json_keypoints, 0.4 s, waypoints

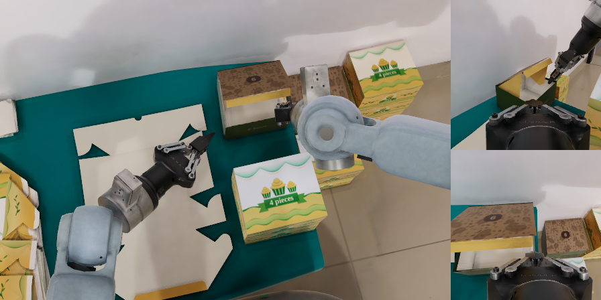R 507 -155 415, 49 -1 -87, -7 -100 -3, 2. L 464 8 459, 54 -77 -34, -82 -58 0, 0. Camera 116 58 1401, 32 -7 -95, -21 -98 0
{"right": {"points": [448.0, -154.1, 519.1, 508.1, -143.7, 415.1, 506.5, -165.8, 414.4]}, "left": {"points": [398.6, 99.8, 500.3, 455.6, 2.1, 459.1, 471.9, 13.7, 459.1]}}

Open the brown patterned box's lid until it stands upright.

{"right": {"points": [447.9, -154.1, 519.1, 507.9, -144.5, 415.2, 506.5, -164.8, 414.5]}, "left": {"points": [417.3, 74.4, 489.3, 474.5, -23.3, 448.2, 490.8, -11.7, 448.3]}}
